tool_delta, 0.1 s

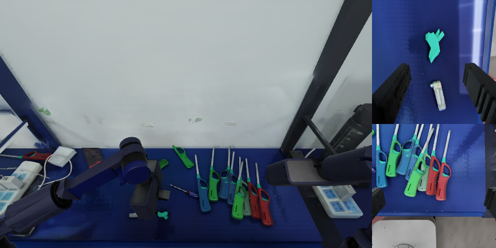R 258 418 249, 1 90 44, 100 0 0, 82. L -106 604 262, 10 99 -5, -10 -4 -99, 41. Base. Camera 693, -1 67 74, 100 1 0

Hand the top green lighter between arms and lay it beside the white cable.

R500500500 L493496463497528510501 B500500500
